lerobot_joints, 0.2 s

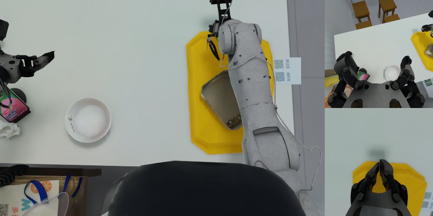R joints -35 -91 75 -39 -81 3 50, 662 -158 59, 57 8 -81, 13 -99 0, 0. L joints 81 -51 -110 -126 36 -2 -75, 457 345 348, 79 -21 -58, -25 -97 0, 120. Camera 185 20 1040, 19 0 -98, 3 -100 0
{"right_j1.pos": -35.0, "right_j2.pos": -90.8, "right_j3.pos": 75.3, "right_j4.pos": -39.1, "right_j5.pos": -80.7, "right_j6.pos": 3.2, "right_j7.pos": 49.9, "right_grip.pos": 0, "left_j1.pos": 81.3, "left_j2.pos": -50.6, "left_j3.pos": -110.3, "left_j4.pos": -126.0, "left_j5.pos": 36.1, "left_j6.pos": -2.3, "left_j7.pos": -74.5, "left_grip.pos": 100}

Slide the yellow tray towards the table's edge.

{"right_j1.pos": -33.7, "right_j2.pos": -91.4, "right_j3.pos": 75.4, "right_j4.pos": -33.5, "right_j5.pos": -80.6, "right_j6.pos": 2.7, "right_j7.pos": 45.7, "right_grip.pos": 0, "left_j1.pos": 81.3, "left_j2.pos": -50.6, "left_j3.pos": -110.3, "left_j4.pos": -126.0, "left_j5.pos": 36.1, "left_j6.pos": -2.3, "left_j7.pos": -74.5, "left_grip.pos": 100}
